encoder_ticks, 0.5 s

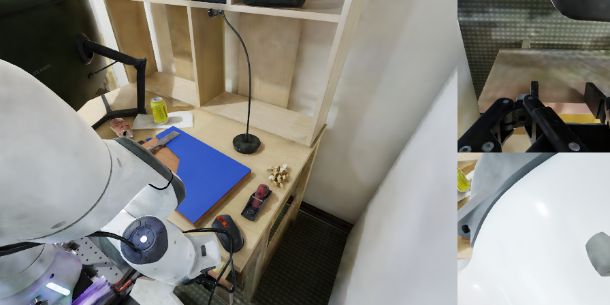R joints -98 33 42 -162 28 196 -93, 231 -267 -33, 25 1 -97, -3 100 0, 54. Camera 82 -477 616, 61 44 -65, 58 -82 -1
936,2425,2528,203,2371,4281,994,54

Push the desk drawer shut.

942,2528,2567,270,2350,4326,1007,54
